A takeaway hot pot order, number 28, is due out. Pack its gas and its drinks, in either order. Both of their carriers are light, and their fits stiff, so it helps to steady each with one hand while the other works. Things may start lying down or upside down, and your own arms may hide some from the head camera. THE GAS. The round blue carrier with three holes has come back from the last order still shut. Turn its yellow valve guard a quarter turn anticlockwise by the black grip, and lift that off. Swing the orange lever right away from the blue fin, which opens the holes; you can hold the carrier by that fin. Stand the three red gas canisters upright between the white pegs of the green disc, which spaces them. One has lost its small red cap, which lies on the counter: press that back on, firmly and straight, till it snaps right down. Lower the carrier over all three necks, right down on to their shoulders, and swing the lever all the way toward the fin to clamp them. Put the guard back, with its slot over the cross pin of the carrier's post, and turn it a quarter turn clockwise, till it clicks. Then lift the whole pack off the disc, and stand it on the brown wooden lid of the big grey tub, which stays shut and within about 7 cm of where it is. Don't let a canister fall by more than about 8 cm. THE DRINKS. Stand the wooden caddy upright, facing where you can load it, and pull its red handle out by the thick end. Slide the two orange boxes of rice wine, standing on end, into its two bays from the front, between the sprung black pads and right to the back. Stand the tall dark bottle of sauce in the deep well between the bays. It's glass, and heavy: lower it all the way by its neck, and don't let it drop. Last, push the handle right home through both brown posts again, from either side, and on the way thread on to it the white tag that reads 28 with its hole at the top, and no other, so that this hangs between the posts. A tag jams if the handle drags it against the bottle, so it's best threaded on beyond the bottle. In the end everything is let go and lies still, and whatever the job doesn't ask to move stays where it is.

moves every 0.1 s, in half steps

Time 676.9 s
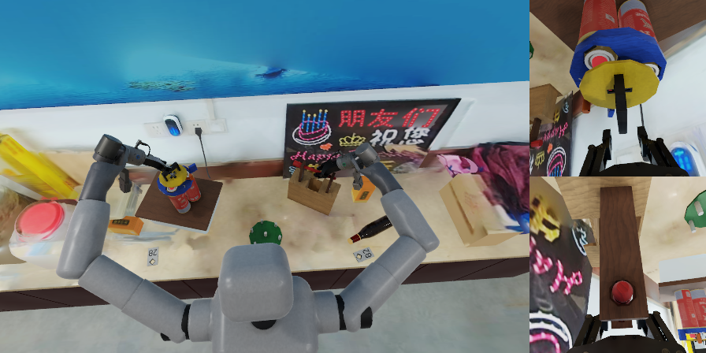C557 R558747416446579529453500412030e612693319 L408714404533586538424500565033e388670300

hold
hold
R500500500502498500470
R500500500502498500470
R500500498500500500482
R500502498498500500488
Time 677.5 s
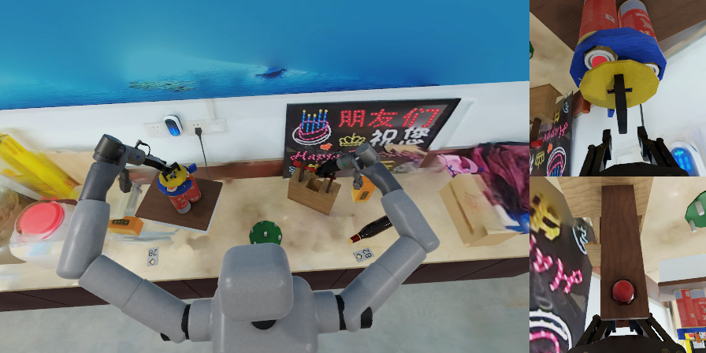C557 R558747416446579529454501411014e612693319 L408714404533586538424500565033e388670300

R500502498498500500488
R500502500500500500488
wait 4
R500488500
R500476500
R503464492500506500490
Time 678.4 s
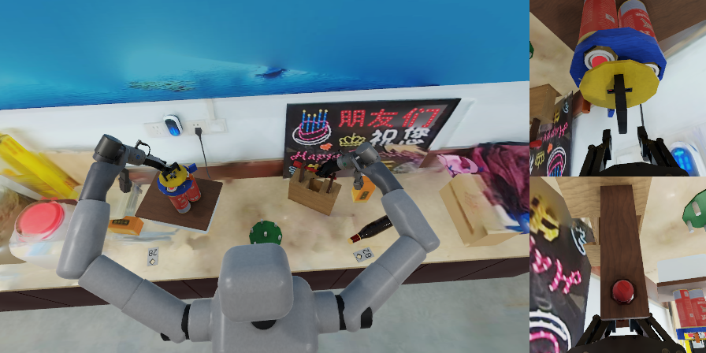C557 R559746415446580528453500412014e613693318 L408714404533586538424500565033e388670300

R504456484502514500490
R503464466504524502490
R503474452504534502490
R501482446502534500490
R497488449502530500490
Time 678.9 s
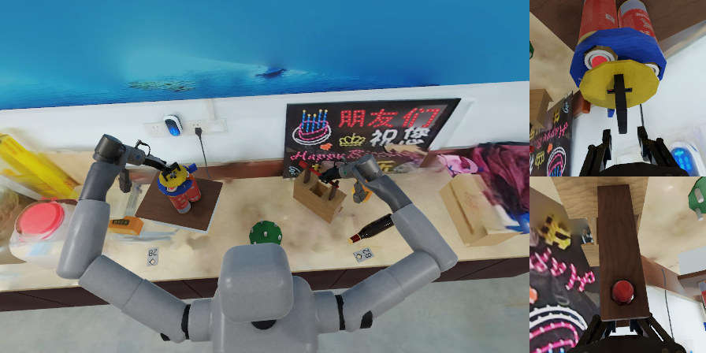C557 R561742406457580542430500428014e621694306 L408714404533586538424500565033e388670300

R494488463502526502490
R491488471502522500490
R488490479502522500490
R486490483502522500490
R485490489502520500490
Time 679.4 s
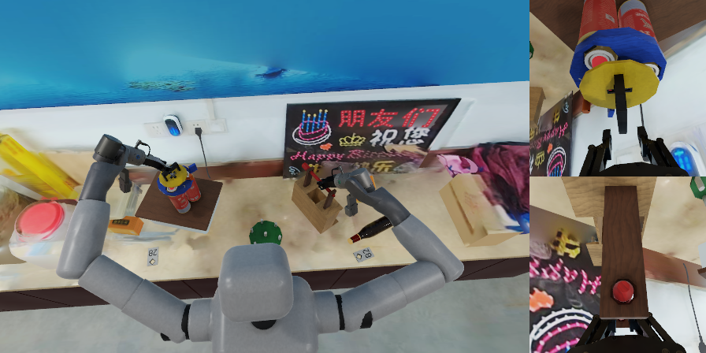C557 R559741399466580550417500444014e624697301 L408714404533586538424500565033e388670300

R480490494504520500490e498488502
R474490503504522500490e492484515
R469488511504522498490
R462490518502524500490
R457492524502526500490
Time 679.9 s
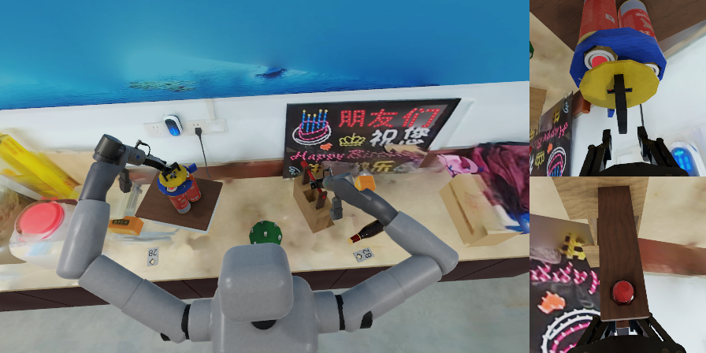C557 R552741400480580557406500467014e620694307 L408714404533586538424500565033e388670300

R453494532504534500490
R452494540504540500490
R454494540502546498490
R456494540502552498490
R463494531502548500490
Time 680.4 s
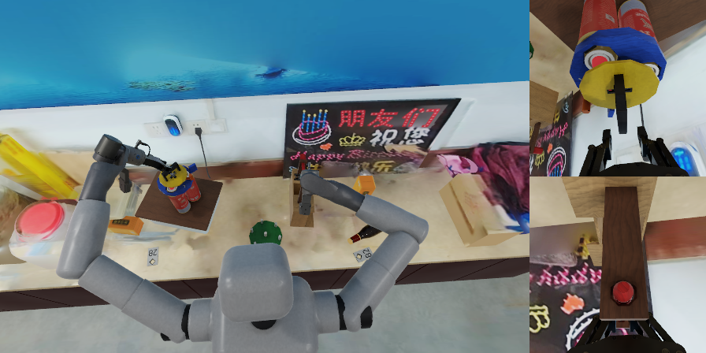C557 R542742409506579561400501509014e605689326 L408714404533586538424500565033e388670300

R472494523502544500490
R480496520502548500490e414406538
R486488521504554496490
R498476524507558493490
R498480520507560495490
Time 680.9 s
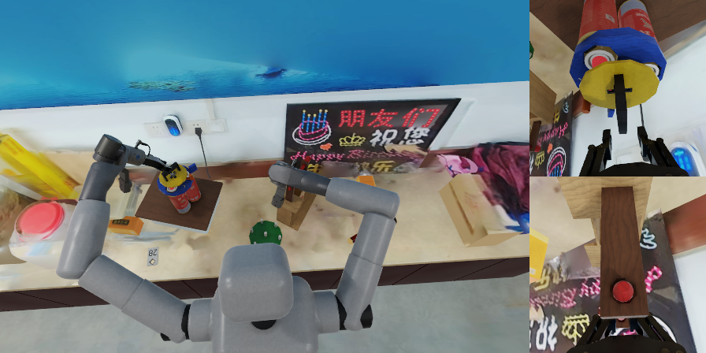C557 R538745410530581551414501550014e583673335 L408714404533586538424500565033e388670300

R500480516506552497490
R502478516506542497490
R503480512506528497490e428468493
R503482512506518497490e450480493
R503484512504508496490
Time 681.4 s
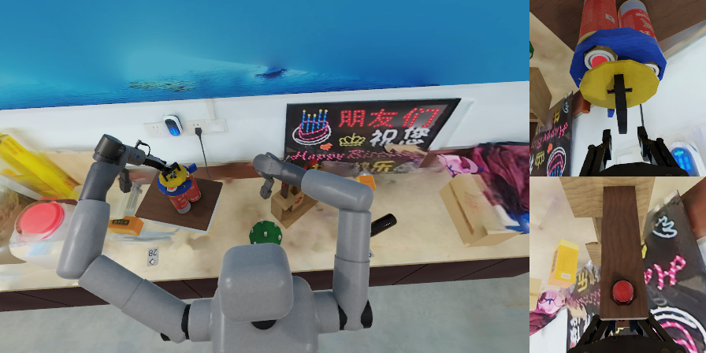C557 R538744411547579538436502577014e561663335 L408714404533586538424500565033e388670300

R503486510
R501490506
R499490506
R499490506
R499490506
R501490506
R501490506
R501492506
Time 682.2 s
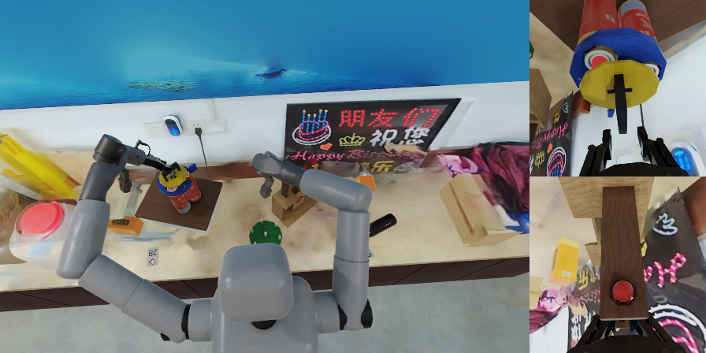C557 R538743411548579538436502577014e560663335 L408714404533586538424500565033e388670300

R501492506
R501492506
R500492504
R500494504
R500494504
R500496504
R502496504
R502496504
R500496504
R500496504
R500496502
R502496502
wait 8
R500510500
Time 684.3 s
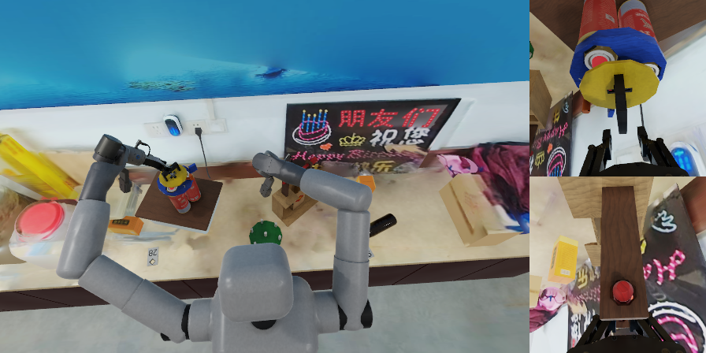C557 R538742412548579539436501577014e560663335 L408714404533586538424500565033e388670300

R500520500
R500526500
R500526498
R500520502498500500490e486502501
R502516504496500500490e486502501
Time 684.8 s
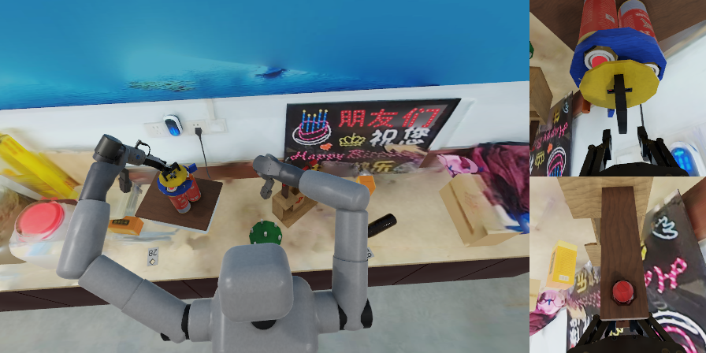C557 R538747413548579538436502577014e559664336 L408714404533586538424500565033e388670300

R502506504
R500504502
R498504500
R500504498
R500504498
R500504498
R500504498
R498504498
R498504498
R500504498
R500504498
R498504498
R498504498
R500502500500500500540
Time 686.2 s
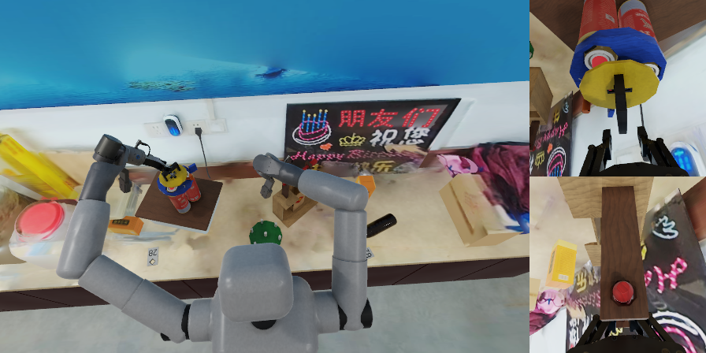C557 R538747413548579538436502577017e559664336 L408714404533586538424500565033e388670300

R500502500500500500540
R498502498500500500540
R498504498498500500533
R498504498498500500519
R498506498498500500509
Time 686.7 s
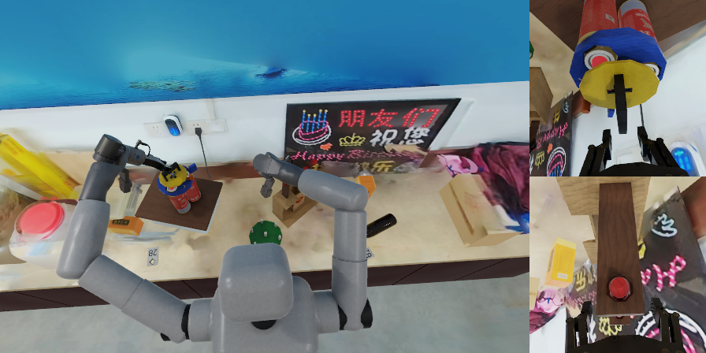C557 R538746414548579539436502577071e558664336 L408714404533586538424500565033e388670300

R493498491 L512494499504502500500
R487488487 L522486500
R478474480500500502500 L546472498510504499500
R474466475 L564462498516506502500
R488472479505506513500 L591454497518510502500
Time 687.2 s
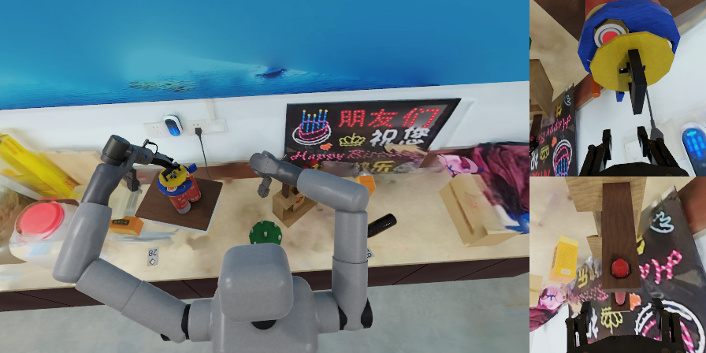C557 R535740411548579539437500578072e560660333 L419709404533583544425494566033e387670298

R504482482510514523500 L607450498520512502500
R528492481515522536500 L619458499518512502500
R538498478518526546500e600480463 L623466500516512504500
R553510471515530550500e618496459 L626478502514512505500
R563518472515534548500 L626486504512512505500
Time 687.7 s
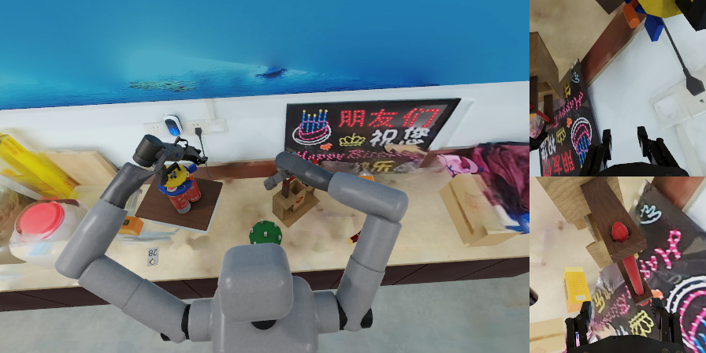C557 R545739407527586544462467587072e582658325 L448700405535577553432482571033e390668301

R565536468511536551500 L626498504510512505500
R565546468509536551500 L626506506510510505500
R571562469507536551500 L626516506508510505500e550478543
R573568469507538549500e617608433 L624522506503510506500e560474544
R579576471505540549500 L616532507503508508500
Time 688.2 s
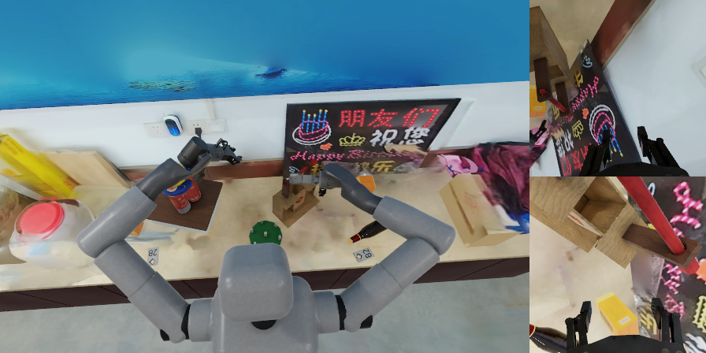C557 R564750402503587550512450586072e614677311 L480703407536575556438474574033e402665312

R581580474505542549500 L618536509504508504500
R586584480506544547500 L616546507504506504500
R586586482506544545500 L614550507504506504500
R592586487506544543500 L610560503
R595584491506546543500 L606564502502502500500
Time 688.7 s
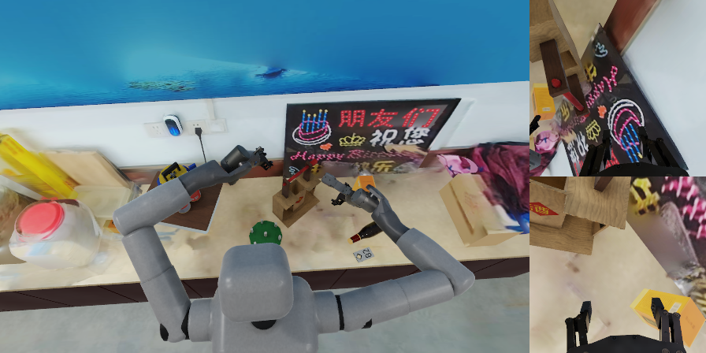C557 R583766400490581558557457570072e627695292 L506713409536574557442470576033e417666324

R599584496508548541500 L601572498504502500500
R601586498508548539500 L597578495e569528537
R600584502508550537500 L583578492504500498500
R600580508511550535500 L569574491506496499500
R590572509511544533500 L552564487504496498500
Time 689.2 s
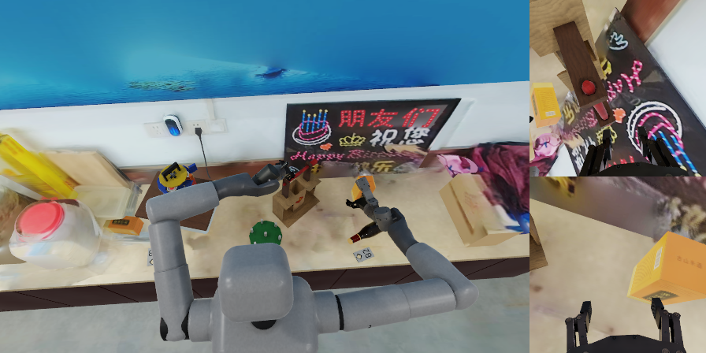C557 R609785404491567574595483528072e628700286 L529733409536571561441467573033e433674333

R583566510511542529500 L544556484504498498500
R567554511510534523500 L525538490e515536515
R552546507506526517500e494522522 L517528490e507530513
R534532503505518511500e497520512 L511512495
R520526500503512508500 L504502498
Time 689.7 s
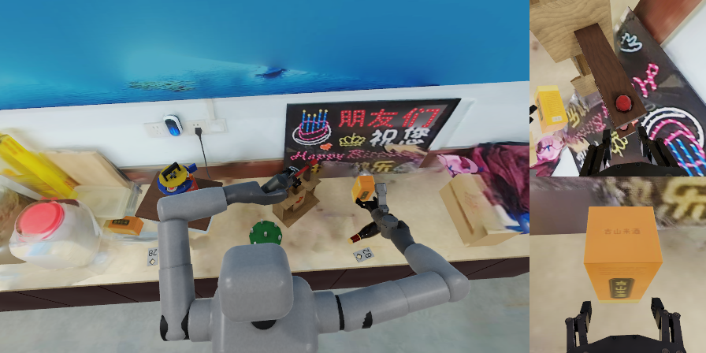C557 R624794407499558581600498502072e627703291 L535740406536570562440466573033e437680336

R508516497499506506500 L500496502
R500508498 L500498504
R496504498 L500498504
R498504498
R498506498
R498506498
R496504498
R496504498
R496504498
R496504498
R496504498
R496504498
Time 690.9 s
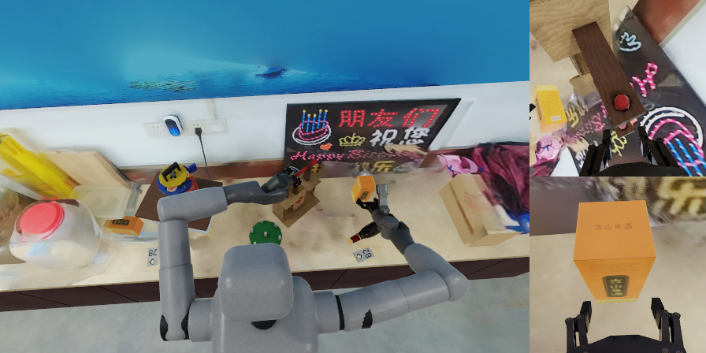C557 R625795407500559581600500500072e627704292 L535740407536569562440466572033e437680336

R496504498
hold
hold
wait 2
R497508510 L503508506502500500500
R494518518 L507518513
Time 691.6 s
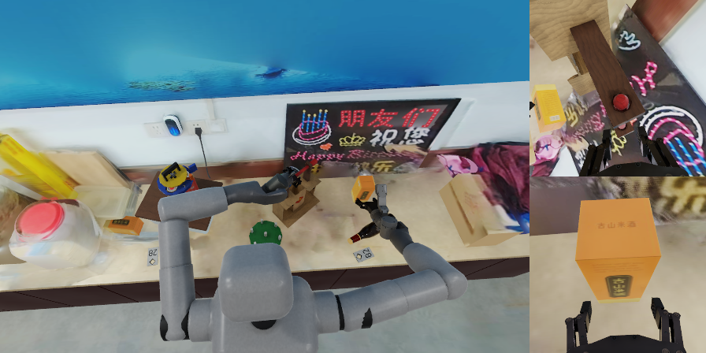C557 R624796408500559581600500500072e626704293 L535740408536569563440465572033e437680336

R496522522 L510530519
R500524520 L512532525
R504522520 L510526523
R504522520 L506520517e511528507
R500518518 L503512508e501524506
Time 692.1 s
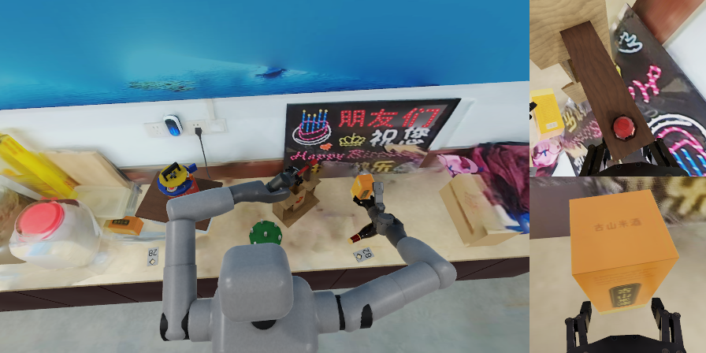C557 R623801414500559581600500500072e624707300 L538746413536569563440465572033e442685338

R498516516 L502506500
R499510508
R500504502
hold
hold
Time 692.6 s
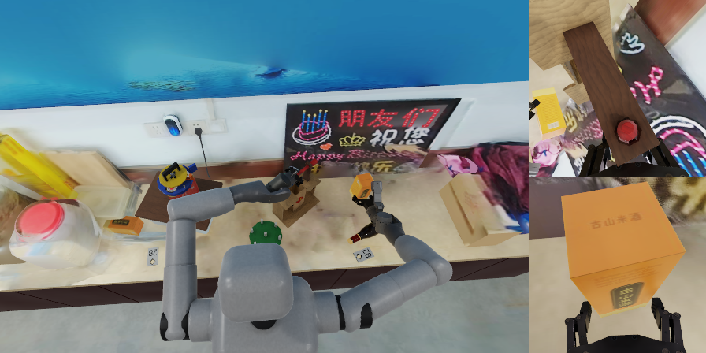C557 R623802415500559581600500500073e622708302 L538747413536569563440465572033e442686338

R500502500500500500460 L500500502500500500467
R500502500500500500460 L500500502500500500467
R500500500500500500460 L500500500500500500479
R504500500500500498460 L500500498500500500487
R504500500500500498470 L500500498500500500487
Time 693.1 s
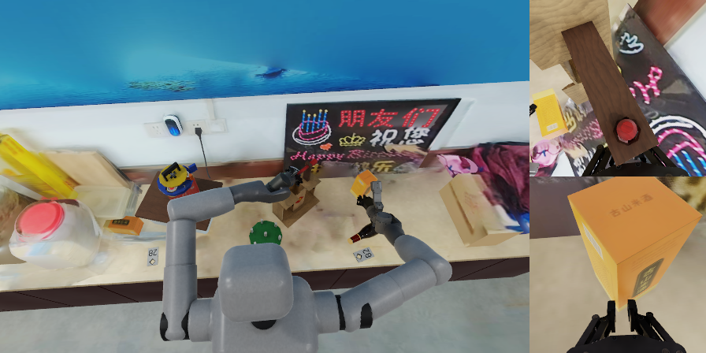C557 R623802416499559581600500501015e622709303 L538746413536569563440465572013e442686338

R504500500500500500486 L500500498500500500487
R504498500
hold
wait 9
L500488500
L500474500
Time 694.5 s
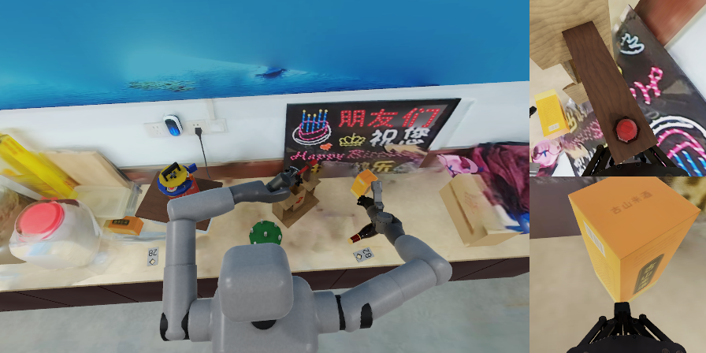C557 R623802416499559581600500501000e622709303 L538746412535570562440466572014e441685338

L499462508502508498490
L496454520504514498490
L481458532504520498490
L470466539504528498490e468490495
L451472546504528498490e460494494
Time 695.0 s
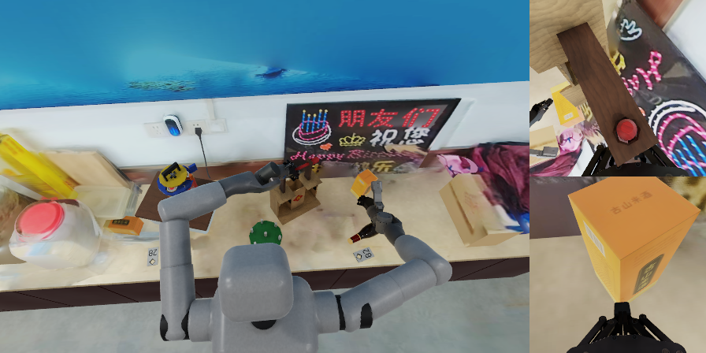C557 R623802416499559581600500501000e622709303 L536740415548569553457466584014e436682336

L443478545502528498490
L425482545502530500490
L413484546504530500490
L397490546504528498490
L391498544502528498490
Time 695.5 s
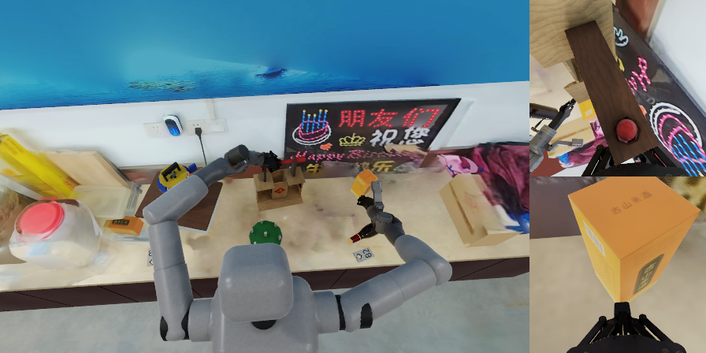C557 R623802416499559581600500501000e622709303 L519738422562569538482466592014e428681335

L390506540502526500490
L392510536502524500490
L411508528502520498490
L427508523502516498490
L456504514502512500490
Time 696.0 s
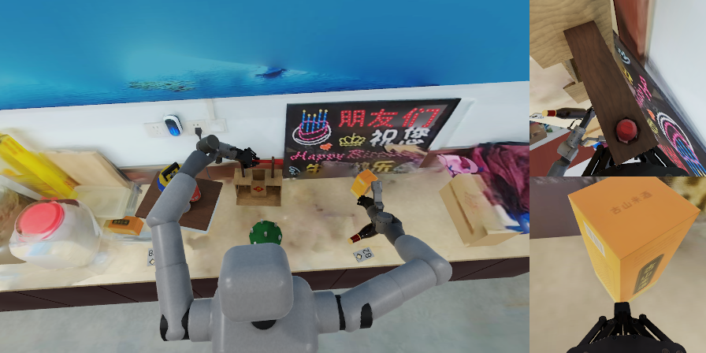C557 R623802416499559581600500501000e622709303 L494742427569569521505466594014e428690337

L473500513502506500490
L489496509
L497494508
L502492504
L502492504
L502492504
L502492504
L502492504
L502492504
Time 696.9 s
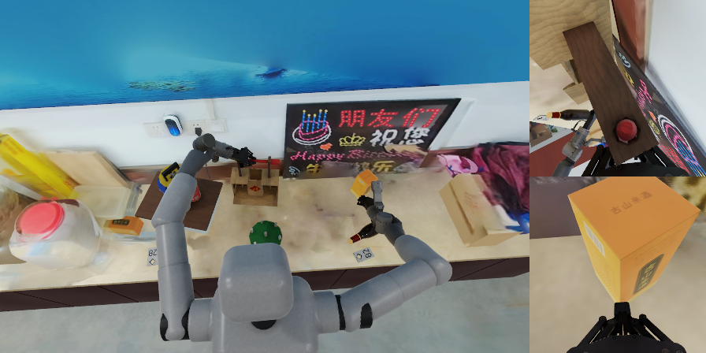C557 R623802416499559581600500501000e622709303 L492742428569570520508466594014e430692338

L502494502
L502496502
L502496502
L502496502
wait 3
L500508500
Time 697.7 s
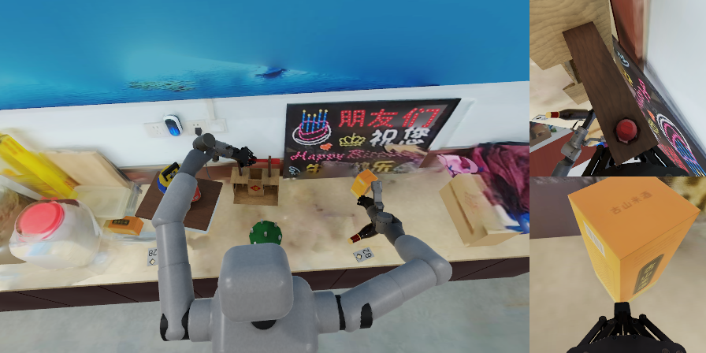C557 R623802416499559581600500501000e622709303 L492742428569569520507465594014e430692338

L500516500
L498522498
L496524500
L494522501
L494518503
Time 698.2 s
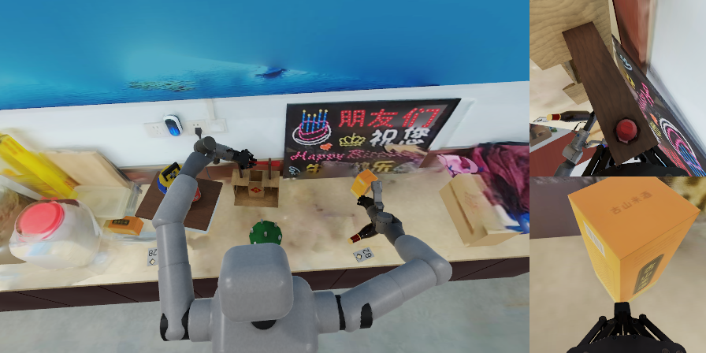C557 R623802416499559581600500501000e622709303 L492746428570569520507465594014e430694338

L496510504
L498504502
L498504500
L498504500
L498504500
L498504500
L498504500
L498504500
L498504500
L498504500
L498504500
L498504500
L498504500
R495492493502502496540 L498504500
R491484489503502492540
